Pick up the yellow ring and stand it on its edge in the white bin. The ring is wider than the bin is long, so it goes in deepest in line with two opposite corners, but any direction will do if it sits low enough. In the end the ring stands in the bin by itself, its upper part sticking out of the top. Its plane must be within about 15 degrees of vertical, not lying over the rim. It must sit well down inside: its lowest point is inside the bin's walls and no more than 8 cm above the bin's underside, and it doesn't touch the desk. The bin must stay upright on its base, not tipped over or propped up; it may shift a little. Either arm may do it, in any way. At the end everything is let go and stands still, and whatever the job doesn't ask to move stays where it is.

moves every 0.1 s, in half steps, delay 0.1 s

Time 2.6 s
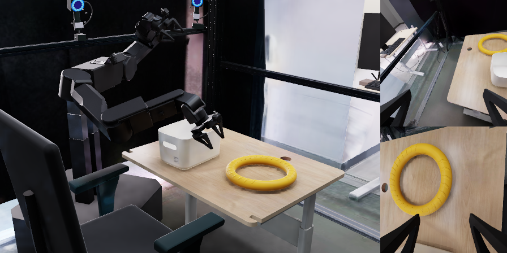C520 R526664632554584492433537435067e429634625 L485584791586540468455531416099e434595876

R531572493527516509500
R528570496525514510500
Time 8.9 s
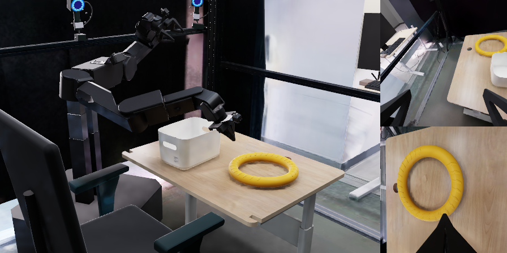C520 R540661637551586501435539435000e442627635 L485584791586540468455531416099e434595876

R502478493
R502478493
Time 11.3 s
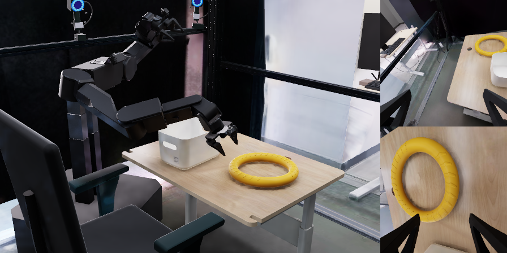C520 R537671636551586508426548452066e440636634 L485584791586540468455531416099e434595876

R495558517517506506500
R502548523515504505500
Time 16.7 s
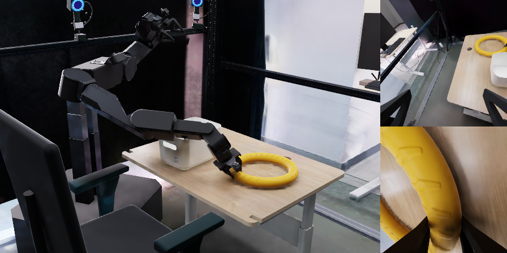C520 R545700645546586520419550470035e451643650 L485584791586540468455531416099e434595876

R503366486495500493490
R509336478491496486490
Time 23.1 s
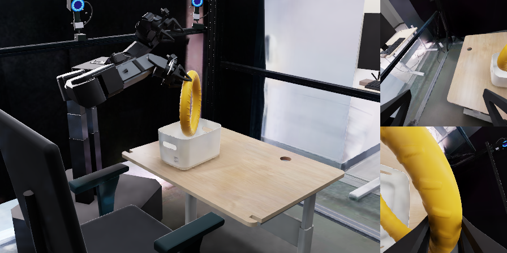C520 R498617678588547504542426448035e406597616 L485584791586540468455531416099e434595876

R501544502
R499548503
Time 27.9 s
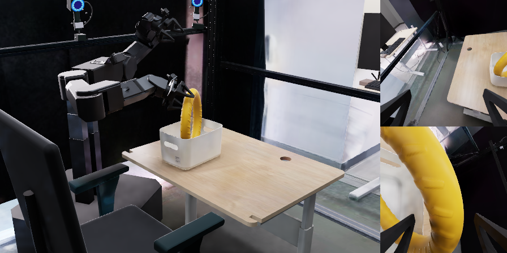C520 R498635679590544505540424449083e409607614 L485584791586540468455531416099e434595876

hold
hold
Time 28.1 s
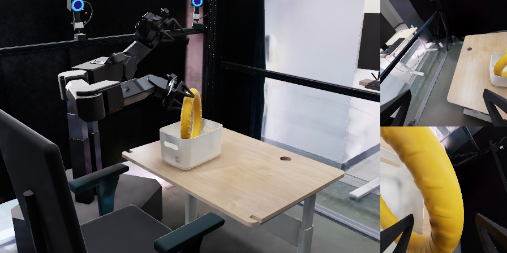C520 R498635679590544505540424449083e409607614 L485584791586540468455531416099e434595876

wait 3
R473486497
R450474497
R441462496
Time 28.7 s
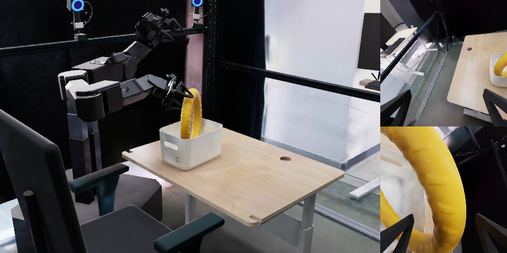C520 R494635678589546504542425448083e406607613 L485584791586540468455531416099e434595876

R441430501
R435408503
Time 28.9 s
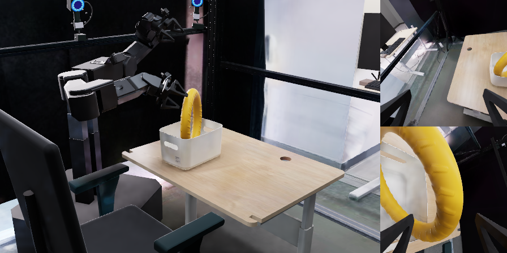C520 R489632678587548504543427448083e401604612 L485584791586540468455531416099e434595876

R460422500498498490500
R483462500499500492500
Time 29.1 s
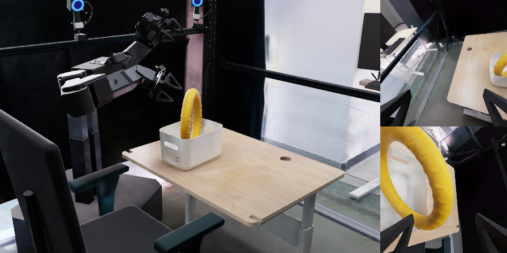C520 R484622678589545505540425448083e397602612 L485584791586540468455531416099e434595876

R496496501
R497498503
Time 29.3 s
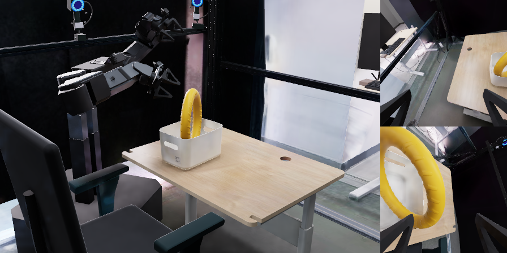C520 R484622678589545504540425448083e396601612 L485584791586540468455531416099e434595876

R497498503
R497498503
R497500503
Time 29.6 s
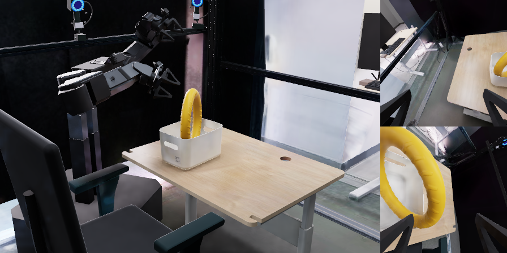C520 R484622678589545504540425448083e396601612 L485584791586540468455531416099e434595876

hold
hold
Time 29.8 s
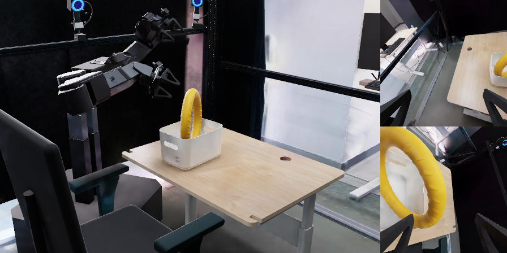C520 R483622678589545504540425448083e396601612 L485584791586540468455531416099e434595876

hold
hold
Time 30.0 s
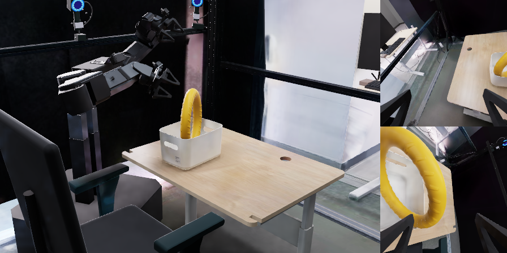C520 R483622678589545504540424448083e396601612 L485584791586540468455531416099e434595876

hold
hold
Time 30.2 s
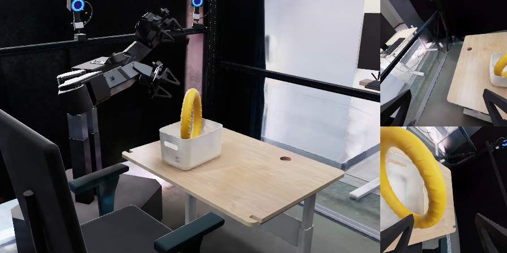C520 R483622678589545504540425448083e396601612 L485584791586540468455531416099e434595876

hold
hold
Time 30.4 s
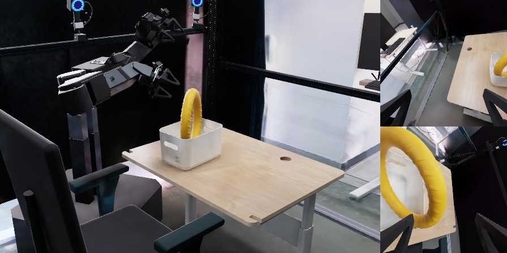C520 R483622678589545504540425448083e396601612 L485584791586540468455531416099e434595876

hold
hold
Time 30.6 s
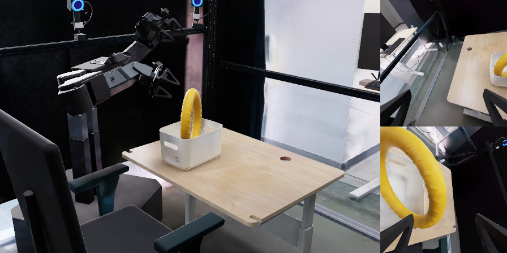C520 R483622678589545505540425448083e396601612 L485584791586540468455531416099e434595876

hold
hold
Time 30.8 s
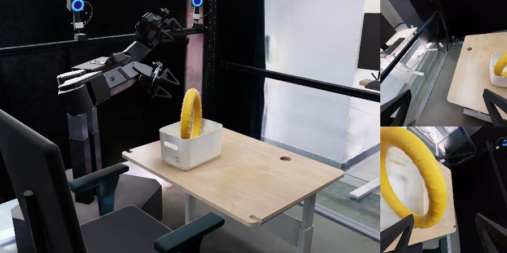C520 R483622678589545505540425448083e396601612 L485584791586540468455531416099e434595876

hold
hold
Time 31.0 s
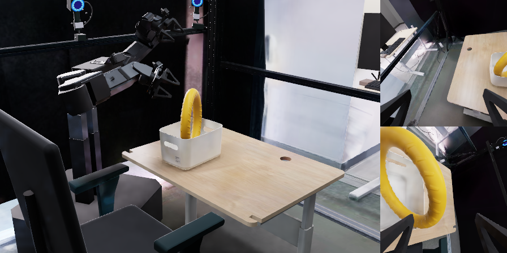C520 R483622678589545505540425448083e396601612 L485584791586540468455531416099e434595876

done
